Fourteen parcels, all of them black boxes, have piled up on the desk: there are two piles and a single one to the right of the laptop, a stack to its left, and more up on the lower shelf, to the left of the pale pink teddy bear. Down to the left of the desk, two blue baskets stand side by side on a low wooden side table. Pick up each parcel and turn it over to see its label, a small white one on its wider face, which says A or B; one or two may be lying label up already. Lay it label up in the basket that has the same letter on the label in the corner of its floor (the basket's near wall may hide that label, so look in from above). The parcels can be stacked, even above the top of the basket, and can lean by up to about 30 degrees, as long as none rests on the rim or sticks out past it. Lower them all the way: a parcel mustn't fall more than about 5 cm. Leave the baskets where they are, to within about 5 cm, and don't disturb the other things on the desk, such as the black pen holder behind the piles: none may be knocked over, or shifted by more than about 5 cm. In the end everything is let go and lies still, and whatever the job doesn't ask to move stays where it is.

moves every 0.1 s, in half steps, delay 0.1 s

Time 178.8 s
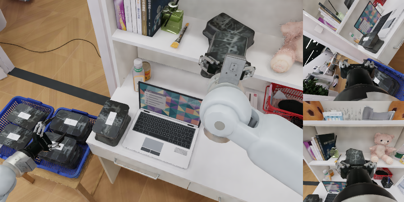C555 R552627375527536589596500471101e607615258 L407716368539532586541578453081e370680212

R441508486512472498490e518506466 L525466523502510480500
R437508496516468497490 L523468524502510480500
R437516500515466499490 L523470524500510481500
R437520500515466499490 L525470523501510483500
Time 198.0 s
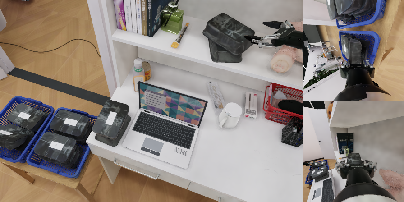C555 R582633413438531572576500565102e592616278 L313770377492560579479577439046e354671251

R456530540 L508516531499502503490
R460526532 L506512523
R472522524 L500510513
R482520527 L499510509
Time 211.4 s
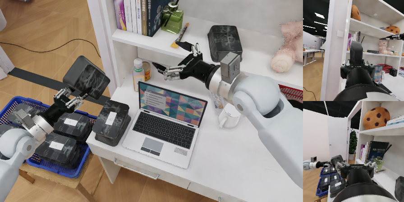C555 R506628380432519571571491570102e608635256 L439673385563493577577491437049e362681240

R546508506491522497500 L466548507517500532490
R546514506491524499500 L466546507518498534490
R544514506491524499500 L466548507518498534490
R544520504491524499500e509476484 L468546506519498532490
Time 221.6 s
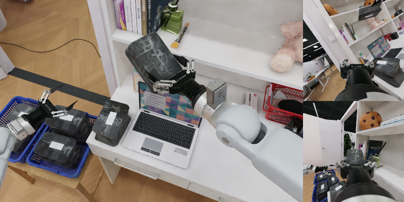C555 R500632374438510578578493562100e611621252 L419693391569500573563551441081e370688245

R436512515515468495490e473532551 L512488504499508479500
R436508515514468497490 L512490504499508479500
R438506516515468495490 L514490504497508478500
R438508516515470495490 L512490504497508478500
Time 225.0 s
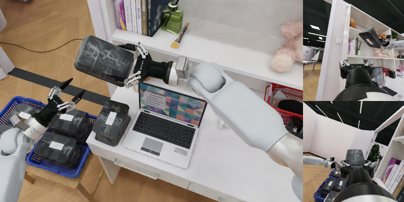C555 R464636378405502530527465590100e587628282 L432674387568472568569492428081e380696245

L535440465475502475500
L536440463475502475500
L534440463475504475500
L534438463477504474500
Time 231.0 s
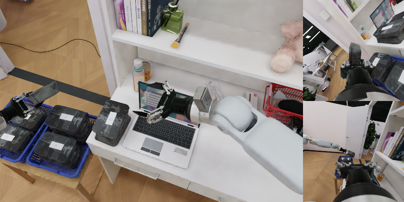C555 R486658358416532543541488590101e608627258 L376716401547536580546568443046e349663253

R515524487492504496500 L444544504503494528490
R515522487492504496500 L443544506505494528490
R515524489492504496500e508512485 L442546504503494528490
R515524487494504496500e508512485 L442544504503492528490
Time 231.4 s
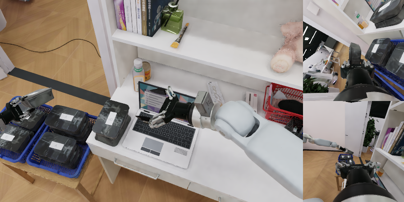C555 R488663356418536544544491590101e609627255 L365726402536543583532578446046e349662253

R515522487494504496500 L444540508505492528490
R515522487492504496500 L445542506505494528490
R515524487492504496500 L442544504505494528490
R515524487494504496500 L442546504503492528490
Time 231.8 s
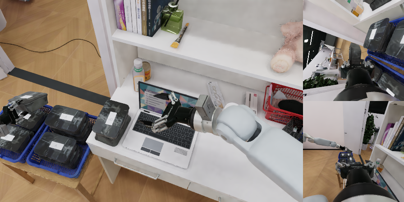C555 R491667354420540544546493589101e610628253 L353734403522546586516585450046e350663255

R515524487492504496500 L442546504503492528490
R515526487492504496500 L445544506505494528490
R515526487492504496500 L442548504505494528490
R515526487492504496500 L444548502503492527490
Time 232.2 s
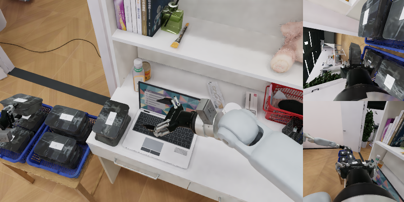C555 R493671352422544545548496588101e611628251 L341743404508546588499589454046e352666257

R509516491 L464528499501494515490
R508514491496502499500 L473524501501498510490
R509518491495504497500 L468526504503498514490
R510520492495504497500 L468532498502496512490
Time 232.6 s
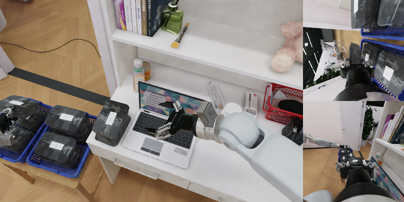C555 R495673350424547545550497587101e612628250 L333750405499545589489589455046e354669260

R506512492 L478520499502496506490
R506512494 L483514499
R506512494497502499500 L485514501501500502490
R506512494 L484518497
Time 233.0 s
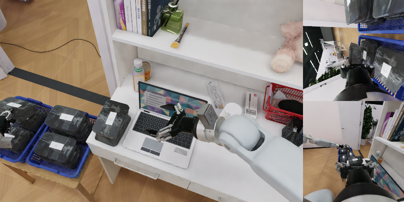C555 R496675350425548545551498586101e612628249 L329754405496544589486588455046e357672263

R506510494497500497500 L489516497
R506510494 L489512499501498502490
R505506496 L494510500
R505506496497502499500 L493512498
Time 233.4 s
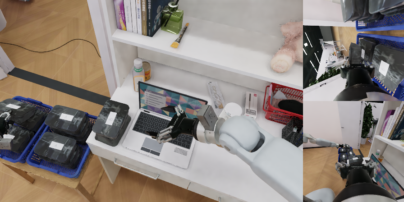C555 R496677349425549545551499586101e612628248 L327757404495545589485588455046e358673264

R505506496 L491512499
R503504497 L496508499
R504504499
R504504499
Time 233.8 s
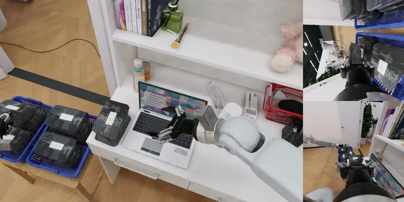C555 R497677348426550545551499586101e612628248 L325758404495545589485588455046e359674265

R504502499
hold
hold
hold
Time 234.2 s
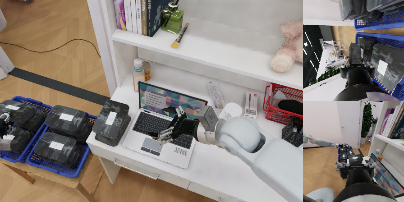C555 R497678348426550545552500586101e612628248 L325758404495544589485588455046e359674266

hold
L501502502
L501502504
L504510511
L507516521
L509520527
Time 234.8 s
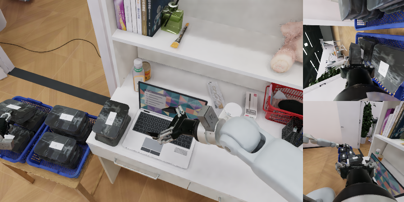C555 R497677348426550545552500586101e612628248 L326760406495544590485588456046e361675268

L505522528500502500490
L501518521500502500526
L493514511498498501526
L492508501498498501523
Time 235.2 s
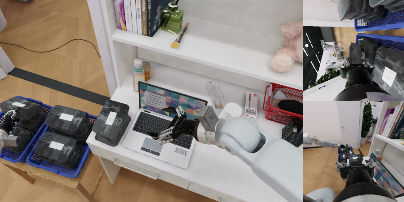C555 R497677348426550545552500586101e612628248 L328763411497544590484589456056e366678275

L499502496500500500507
L490488470
L480472448
L484476465
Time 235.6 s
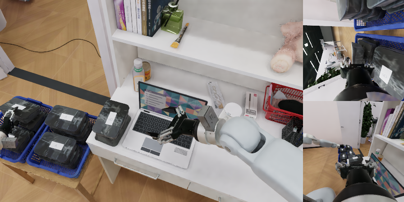C555 R497677348426550545552500586101e612628248 L326762407496544590485588456071e364677272

L499468473
L496460457499500498500
L506442454497498492530
L533428468499500485530
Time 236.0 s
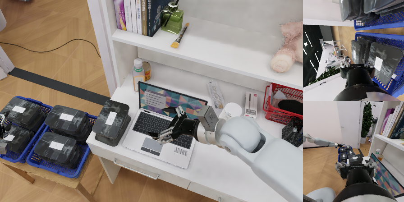C555 R497677348426550545552500586101e612628248 L323756398495545589487588455076e355670260

L571424478503502476521
L588426479503500470505
L603430480501500466500
L606430483503502463500
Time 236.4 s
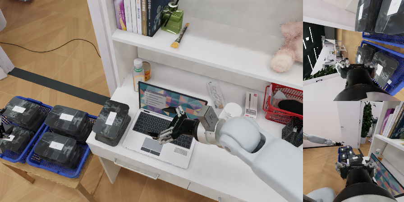C555 R497677348426550545552500586101e612628248 L335741392502545589505589455101e348660247

L608430483502500461500
L606436475500500462500
L607432479503500463500
L602432478503498463500
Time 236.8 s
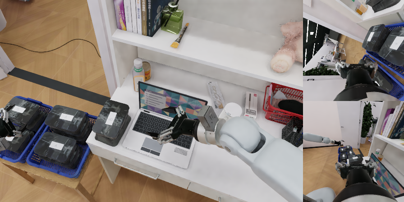C555 R497677348426550545552500586101e612628248 L356728388513542590530585456101e347658237

L604434478502500461500
L602434478502500461500
L586450480500498468500
L577466483500498475500
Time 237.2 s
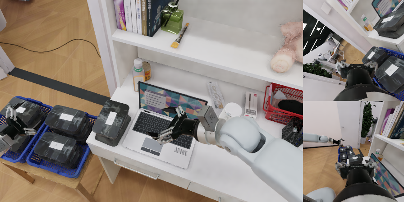C555 R497677348426550545552500586101e612628248 L376715383522536591553573458101e350661228

L559478487498498482500
L560490484496496482500
L570498481493494479500
L551502487496498487500
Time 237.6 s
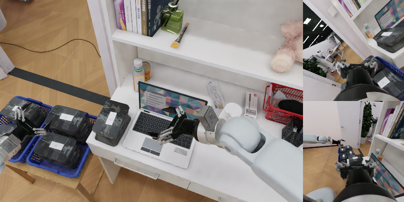C555 R497677348426550545552500586101e612628248 L388712380524535591565563458101e353665224

L549498490496498489500
L558506485492494482500
L577508478492494477500
L574506482493494479500
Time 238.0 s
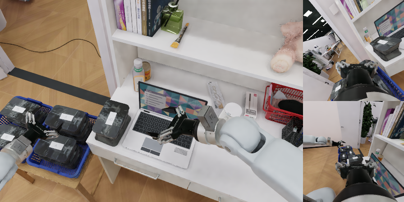C555 R497677348426550545552500586101e612628248 L399713377525536590574553459101e356669223

L576506481491494480500
L574504482493494479500
L575504479492494477500
L573508480490494478500
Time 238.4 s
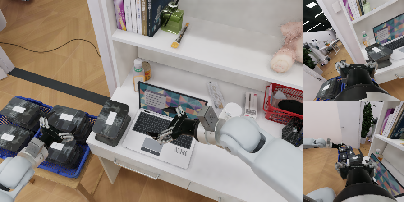C555 R497677348426550545552500586102e612628248 L414714373525537589583539460101e362676221

L574504482493494479500
L574506482493494479500
L575506479491494480500
L571504480491494480500
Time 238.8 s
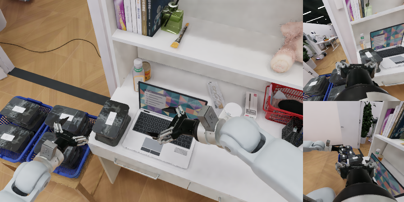C555 R497677348426550545552500586102e612628248 L428716370526539588590523463101e370684220

L545500489496498487500
L537502490496498489500
L539506489496496489500e512510504
L544506487494498487500e508508506
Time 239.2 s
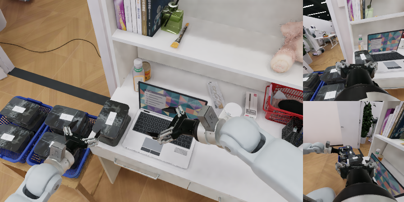C555 R497677348426550545552500586102e612628248 L437717367527539588593512466101e377689219

L529502492496500493500
L521498495498498494500
L523502492498498494500
L523502494498498494500e498500507
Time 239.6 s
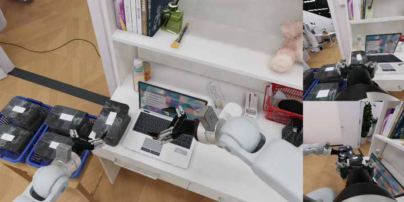C555 R497677348426550545552500586102e612628248 L443717366528540587594506467101e378690219

L520504496498500494500e491498509
L518500496499500496500
L513502496
L515502495499500496500e494498506
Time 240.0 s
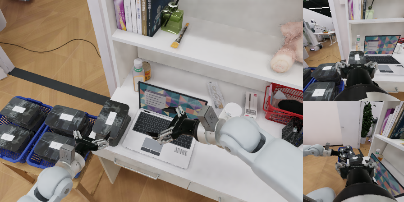C555 R497677348426550545552500586102e612628248 L446718365528540587595502469101e379691220

L513502496498500494500e489496510
L508500497
L504500499
hold
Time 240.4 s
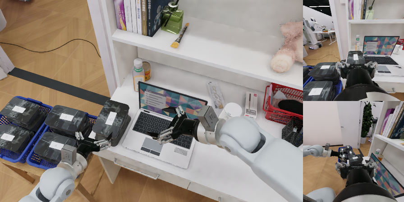C555 R497677348426550545552500586102e612628248 L448718364529540587595500469101e378691221

hold
L503500503498500501500
L504500507496500501500
L510502522491500503460
L515504537485502505460e495516580
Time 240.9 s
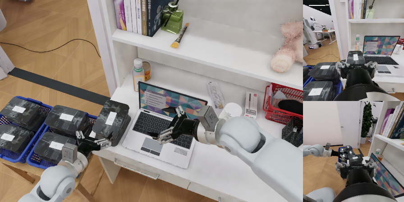C555 R497677348426550545552500586102e612628248 L449718365528543586595499469096e378691225

L518502555480500509460e482510624
L519506563477500512479
L525502568476502510491
L516508568475502513500e441404697
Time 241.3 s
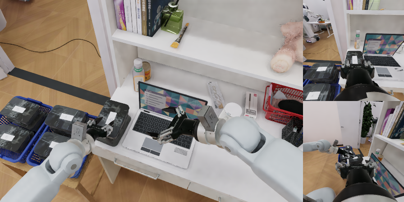C555 R497677348426550545552500586102e612628248 L454719376526557577595498469051e373690251

L515508571479500511500
L511510572482500510500
L516516568487500506500e517448602
L508514573494498506500e522462579
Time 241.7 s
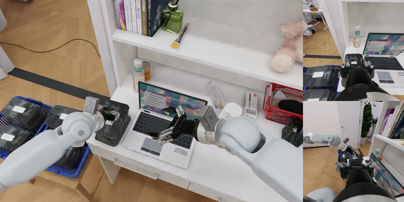C555 R497677348426550545552500586102e612628248 L459721390524570567595499468051e369676283

L511520566
L518520566
L515530550
L509536539e515480533
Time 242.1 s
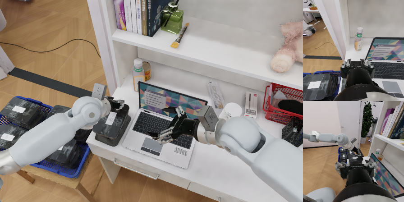C555 R497677348426550545552500586102e612628248 L462723403522572566595500469051e375672295

L503542520e500472525
L494540508
L488530483
L489516466
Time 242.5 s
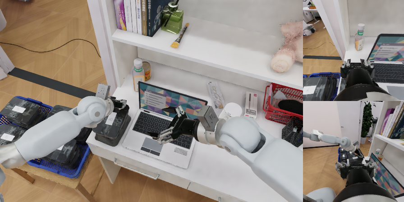C555 R497677348426550545552500586102e612628248 L463731407522572566595500469051e376669299

L485506450e458466489
L484504440e451458487
L486502446
L497498453
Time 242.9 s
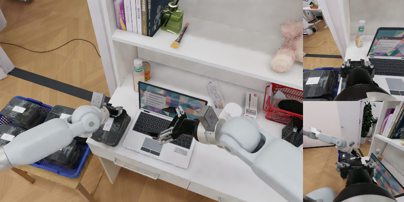C555 R497677348426550545552500586102e612628248 L459731398521572566595500470051e369664296

L496482470
L498466482502502499500e481470500
L495458479508502497500e472462492
L490462465509502497500
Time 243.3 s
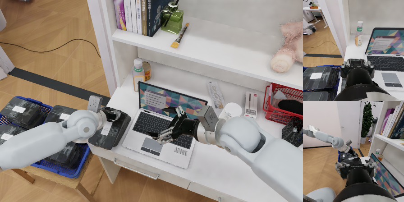C555 R497677348426550545552500586102e612628248 L458727392522571567595500469051e364660293

L489482442511502496500
L486494433515502495500
L485504423513502496500
L485504423513502496500
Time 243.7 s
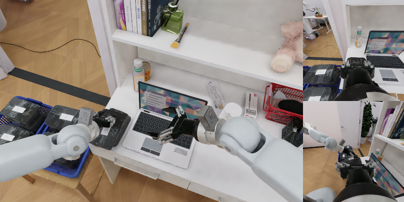C555 R497677348426550545552500586102e612628248 L454723382524563574595500469051e356653287

L485502425515502495500
L483504423513502496500
L483506423513502496500
L482504426513502496500
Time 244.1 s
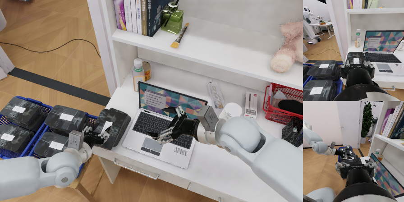C555 R497677348426550545552500586102e612628248 L449722368526552581595501469051e350646280

L482510426513500494500
L481508430515500495500e489494474
L482526434513502496500
L484534444515500495500
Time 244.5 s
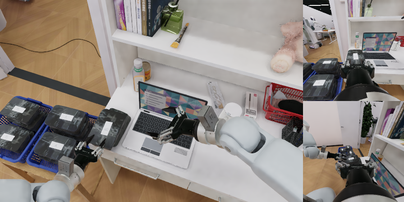C555 R497677348426550545552500586102e612628248 L446723354529540587595500468051e347644275

L483550455517498494500
L484562459515500495500
L484554472515502508500
L487542481515504518500
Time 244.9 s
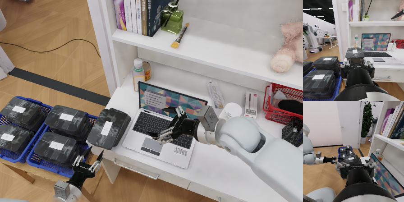C555 R497677348426550545552500586102e612628248 L443730345530527591595501468051e348652271

L494524489513506525523
L494514496510508530523e499510485
L499506498519516557516e498506488
L500502500528522583500
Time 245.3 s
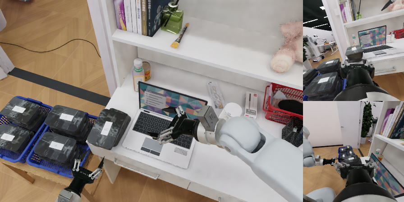C555 R497677348426550545552500586102e612628248 L442735343531524592589527463071e349656269

L500502500528522590500
L500502500528522590500
L502500499530524589500
L504502499530524589500
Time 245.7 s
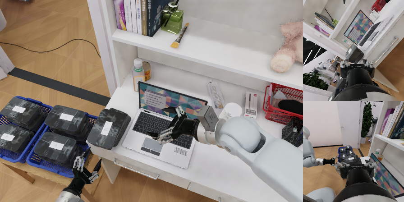C555 R497677348426550545552500586102e612628248 L442735343530524592543583464073e350657270

L502504499522516564500e504508499
L503504501515510537500e497510480
L501502508516506524500
L497504516522500520500
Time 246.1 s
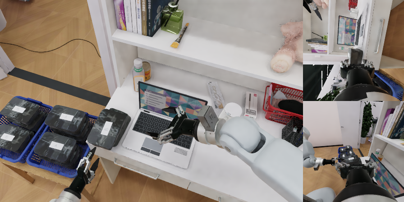C555 R497677348426550545552500586102e612628248 L444734343533521592501597477073e351660266

L487506523522494509500
L482510529522494497500
L499504536521498495500
L504508539516498497500e537550473
